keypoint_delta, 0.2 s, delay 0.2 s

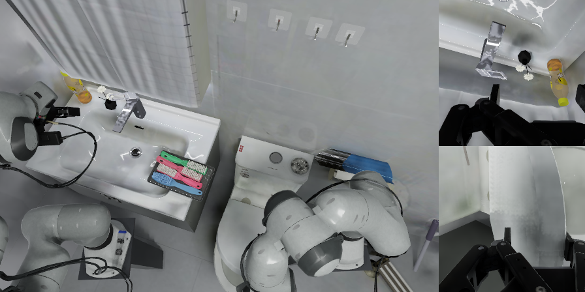R 115 1324 37, 6 79 61, -20 61 -76, 56. L -545 801 513, -1 87 49, -100 1 -3, 88. Camera 1618, -2 90 43, 100 2 0

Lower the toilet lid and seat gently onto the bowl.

R503554465477485511485489523
